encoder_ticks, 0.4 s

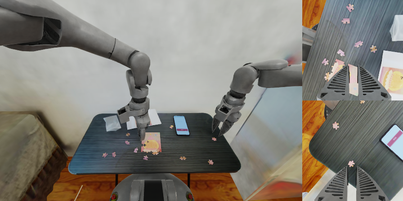R joints 35 -74 -122 -106 -4 8 71, 313 -343 57, 0 0 -100, 77 64 0, 24. L joints -40 19 125 -97 73 -61 1, 294 65 43, 0 0 -100, 93 37 0, 24. Base. Camera -112 23 576, 81 -2 -59, -1 -100 1
2441,1207,661,843,2004,2141,2861,24,1592,2261,3472,943,2881,1355,2060,24,0,0,2048

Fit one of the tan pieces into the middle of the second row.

2441,1207,661,843,2004,2141,2861,24,1605,2343,3515,1022,2839,1354,2034,24,0,0,2048
